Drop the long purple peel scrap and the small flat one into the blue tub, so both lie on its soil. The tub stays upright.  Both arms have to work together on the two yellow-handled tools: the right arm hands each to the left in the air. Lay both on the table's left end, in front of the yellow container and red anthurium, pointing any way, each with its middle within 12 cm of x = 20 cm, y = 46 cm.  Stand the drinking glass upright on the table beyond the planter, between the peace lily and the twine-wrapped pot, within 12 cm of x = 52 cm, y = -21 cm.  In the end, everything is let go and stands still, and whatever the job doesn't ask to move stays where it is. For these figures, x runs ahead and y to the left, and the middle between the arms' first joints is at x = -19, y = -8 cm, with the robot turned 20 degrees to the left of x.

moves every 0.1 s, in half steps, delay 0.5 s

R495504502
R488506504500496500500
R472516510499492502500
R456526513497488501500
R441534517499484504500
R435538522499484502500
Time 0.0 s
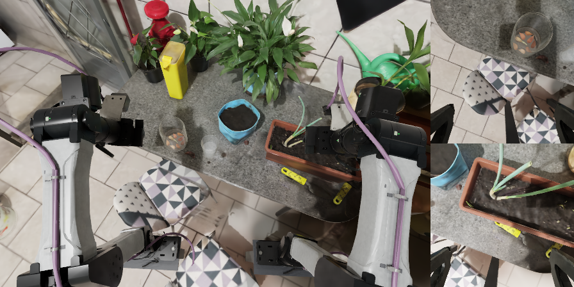C562 R570628324502589546600500495090 L434629329503589546600499495090

R433538523501484503500
R431536526501484503500
R433536527501486503500
R432538529501486503500
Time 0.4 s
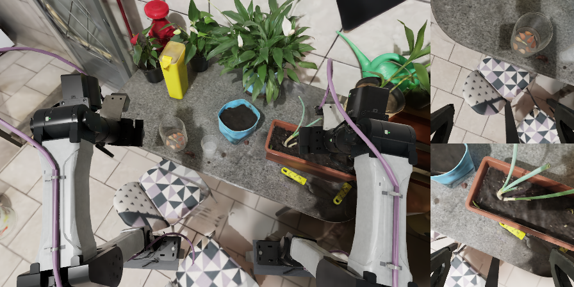C562 R564632326498589545600501503090 L434629329503589546600499495090

R433544527501488503500
R433546527502488501500
R433544527502488501500
R431544528502488501500
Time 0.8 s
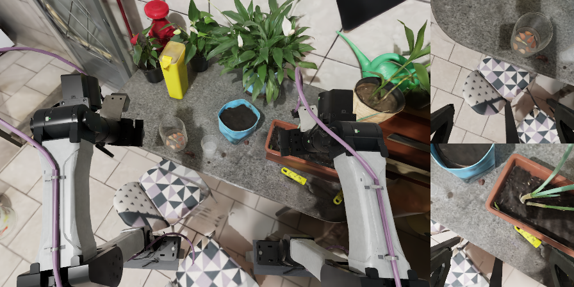C562 R552638328491589544599503515090 L434629329503589546600499495090

R431546526504488501500
R432546525504488501500
R430546524504488501500
R429544526504488501500
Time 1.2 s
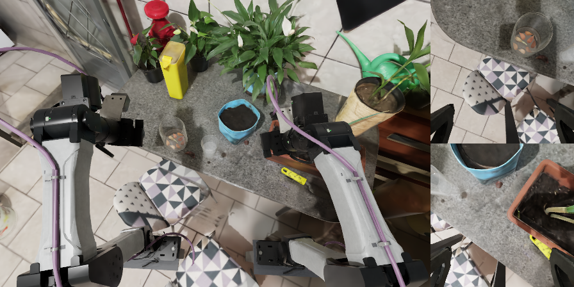C562 R540645331486590542597503525090 L434629329503589546600499495090

R428548525504488501500
R428548523506490500500
R428550523506490500500
R430550524508490501500
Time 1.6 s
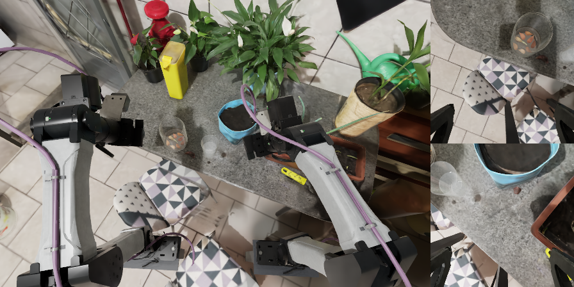C562 R528652334482589541594504534090 L434629329503589546600499495090

R432550525508490501500
R433552523508490501500
R454534518506494502500
R458532518506496502500
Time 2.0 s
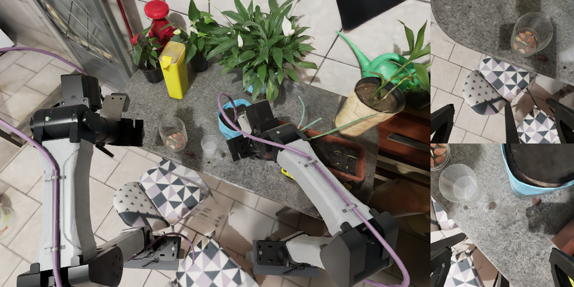C562 R516659336478589540591504542090 L434629329503589546600499495090

R463530517506496502500
R462536515506494500500
R473534509
R479528509
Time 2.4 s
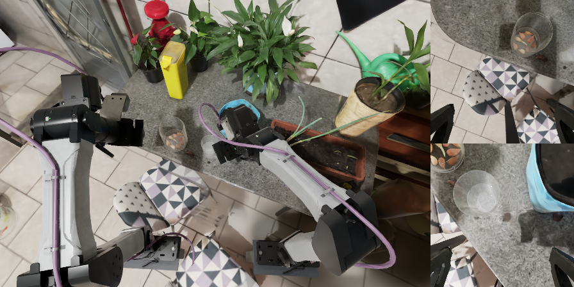C562 R506667338474588540587503549090 L434629329503589546600499495090

R481524510503498499500
R479524509503496499500
R482526508
R484522507
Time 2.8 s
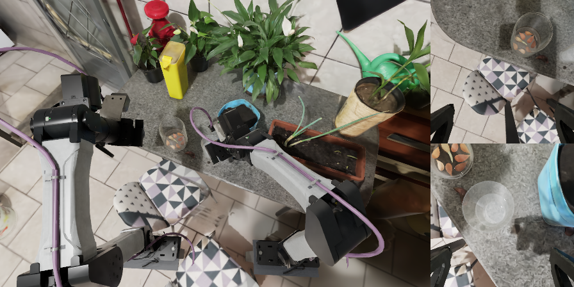C562 R501671340472587541586503552090 L434629329503589546600499495090

R488518504503498499500
R488518504503496499500
R488522504
R490522503
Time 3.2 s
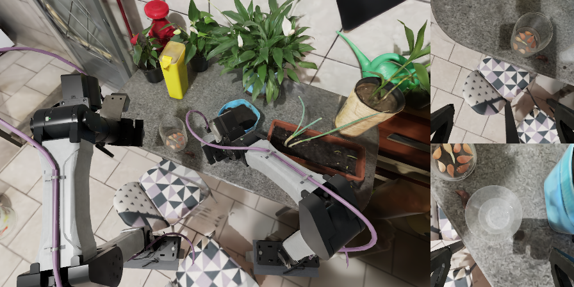C562 R498673341471586542585502553090 L434629329503589546600499495090

R494522500
R497518497
R499514497
R500514496
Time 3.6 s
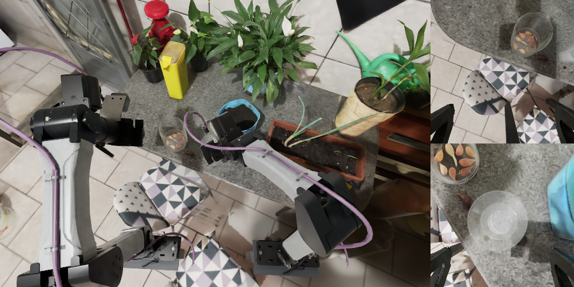C562 R496674342470585543584502554090 L434629329503589546600499495090

R500514496
R500514496
R501510498
R500504500
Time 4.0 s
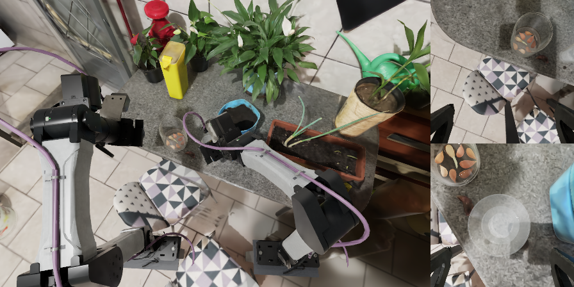C562 R495675342470585543584502554090 L434629329503589546600499495090

hold
hold
hold
R497502501
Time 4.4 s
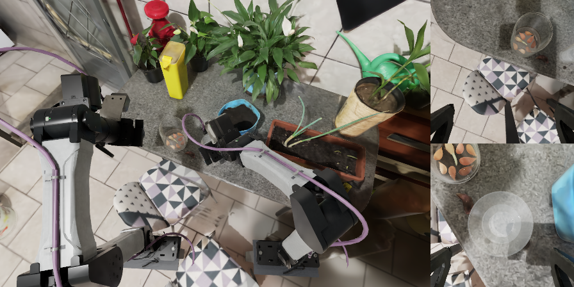C562 R495677342471586542584502554090 L434629329503589546600499495090

R496506505
R492518510
R488526514
R484532519
R482530523
R484522524
R485514522
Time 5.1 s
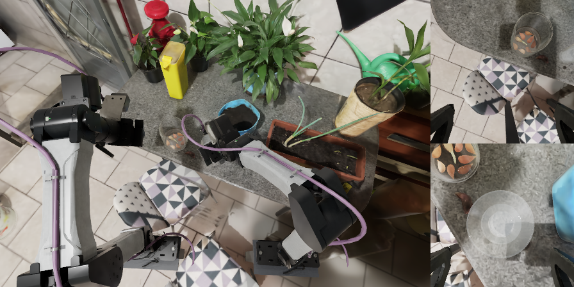C562 R495678342471586542584501555090 L434629329503589546600499495090

R485504522505498504500
R485502522505498504500
R487502521
R487500521
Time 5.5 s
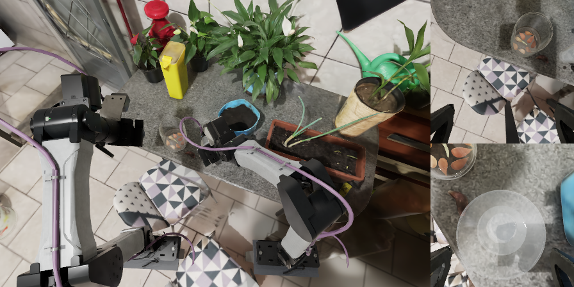C562 R493686344472587540584501555090 L434629329503589546600499495090

R485498522
R486494520505500504500
R488492519505500504500
R490488515
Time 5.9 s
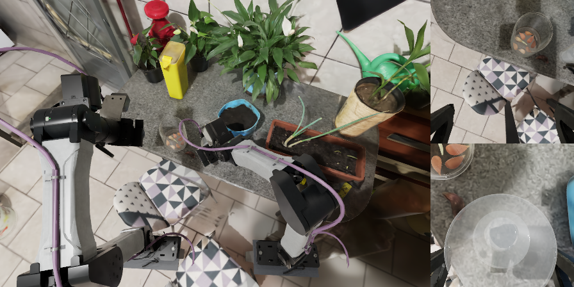C562 R493689345472587541583501555090 L434629329503589546600499495090

R490486515
R492486514503500503471
R493486512503500503471
R494488510501500503484
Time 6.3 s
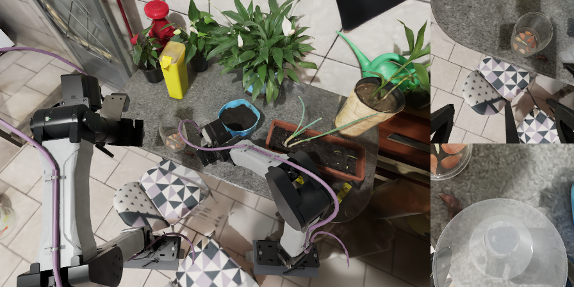C562 R492691346472587541583501555090 L434629329503589546600499495090

R495492507501500503495
R496492505501500503495
R497492503501500503495
R499492504501500503505
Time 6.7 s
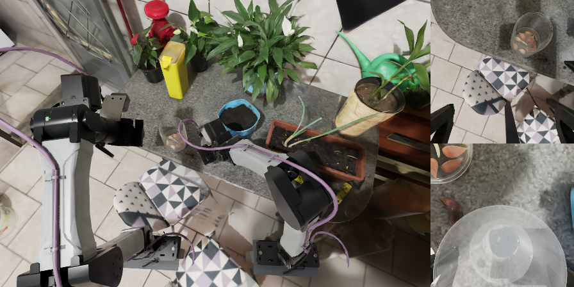C562 R491690347472586542583501555066 L434629329503589546600499495090

R499492504
R497492503
R497492503
R497492503
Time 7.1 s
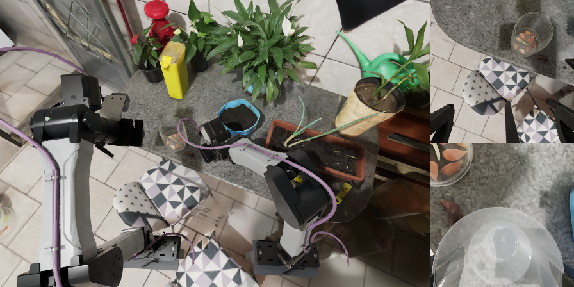C562 R491690348471586542583501556066 L434629329503589546600499495090

R499494504
R497494501
R497494501
R497494501
R499494502
R499494502
R499494502
R499494502
R497496501
R497496501
R499496502
R499496502
R499496502
R499496502
R499496502
R499496502
R499496502
hold
R500490500
R500484500
R503460497
R507442492500504500500
R522414483498506499500
R536398475496510499500
R556392467493512495500
R573396462490516494500
R590414469488518493500
R597428474486518492500
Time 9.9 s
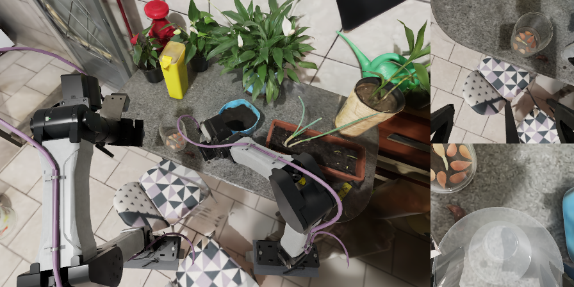C562 R491681348470584544583501555066 L434629329503589546600499495090

R594446486484518491500
R588456496484514491500
R579466508486512492500
R575472513488508493500
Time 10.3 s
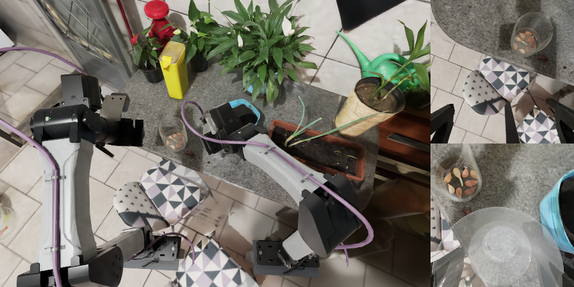C562 R497660345469582548586502551066 L434629329503589546600499495090

R572476518490506494500
R568478523490506494500
R568484529490504494500
R566494535487504495500
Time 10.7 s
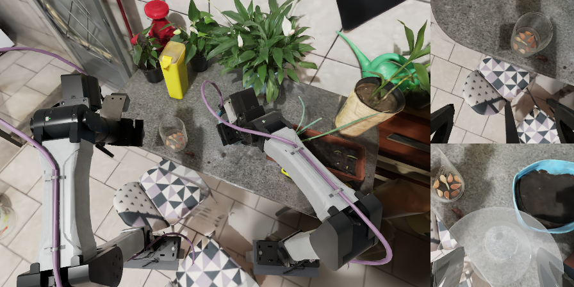C562 R511648347476583550591502541066 L434629329503589546600499495090

R566504535485504494500
R566508535483504495500
R565508532484504496500
R566506535486504499500
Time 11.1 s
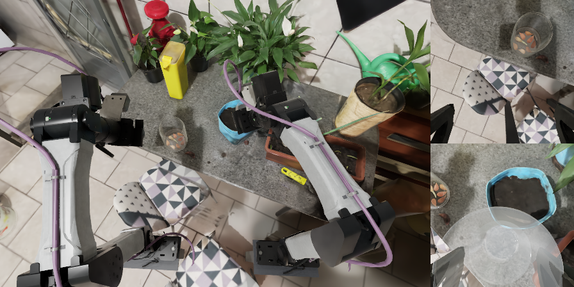C562 R523638352479582553593501536066 L434629329503589546600499495090

R566508533486504499500
R568510534486504499500
R569516532485504500500
R570520530485504500500
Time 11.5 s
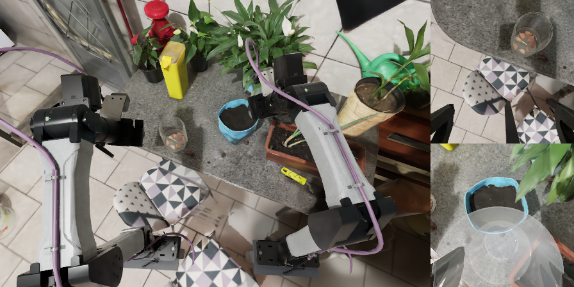C562 R534632360482582555595500531066 L434629329503589546600499495090

R572526529484502502500
R572530529484502502500
R572536529484502502500
R573540527486502503500
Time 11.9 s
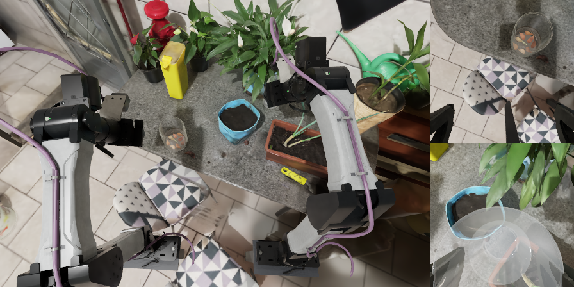C562 R546627367486581557597499525066 L434629329503589546600499495090

R571546526486500503500
R574548525488500504500
R572554529488498504500
R571562528486498503500
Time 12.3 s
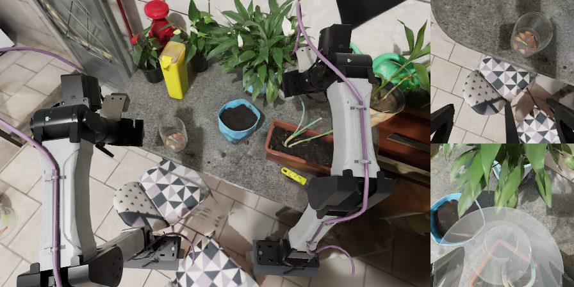C562 R559624373489581558598499520066 L434629329503589546600499495090

R564576530485498505500
R557588529483498504500
R551600529483496506500
R547602534485496505500
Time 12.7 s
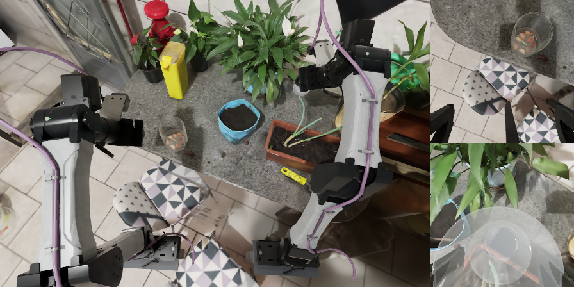C562 R572625377491581558599499517066 L434629329503589546600499495090

R544604535487496506500
R543604539491496505500
R539606542493496506500
R538612541491496505500
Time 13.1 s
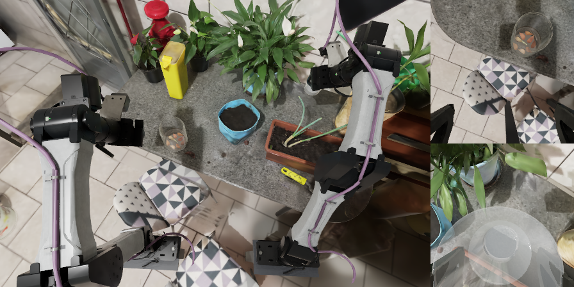C562 R583632382493582557599498515066 L434629329503589546600499495090

R533622541491496505500
R529630540489496506500
R526630536491496507500
R526628536491496507500
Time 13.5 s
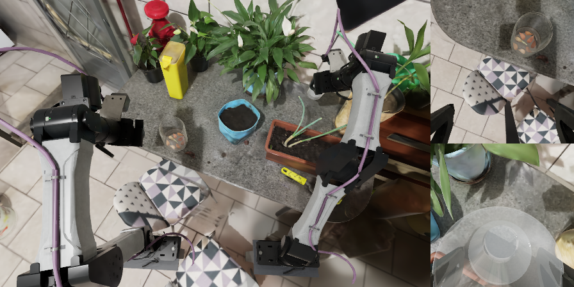C562 R590642386493584555599499514066 L434629329503589546600499495090

R523628533493496506500
R522628532493498506500
R516626530493498506500
R512620529493498506500
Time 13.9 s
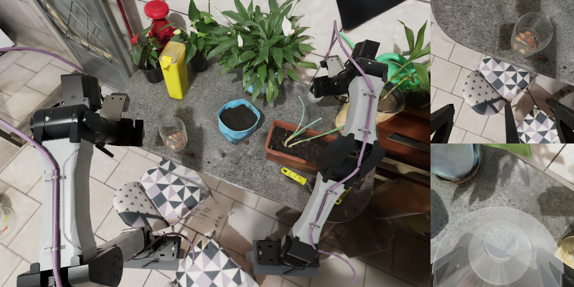C562 R595654392493584553599499515066 L434629329503589546600499495090

R508604518491498505500
R504598512491498505500
R503590508491498505500
R501584507491498505500
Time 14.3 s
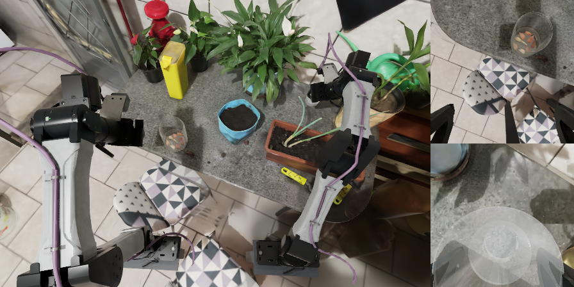C562 R598666397493584553599499515066 L434629329503589546600499495090

R499590502491498507500
R498590495489498506500
R497584492489498506500
R497574492489498506500
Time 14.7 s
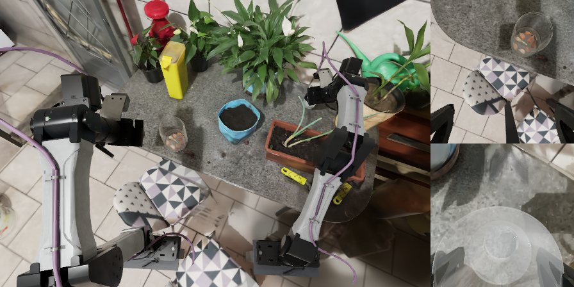C562 R599674401493584554599498515066 L434629329503589546600499495090

R496570494491498505500
R497574492491498507500
R496578490489498506500
R494570489489498506500
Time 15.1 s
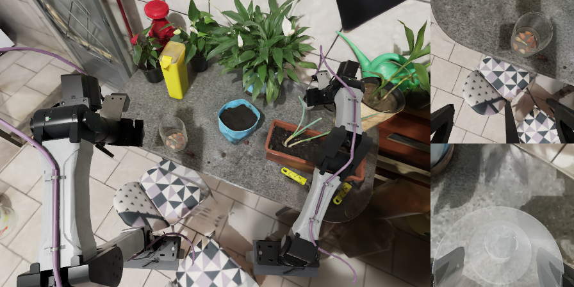C562 R600679402493584554599499515066 L434629329503589546600499495090

R496566490489498506500
R494566489489498506500
R494564487489498506500
R494564487489498506500
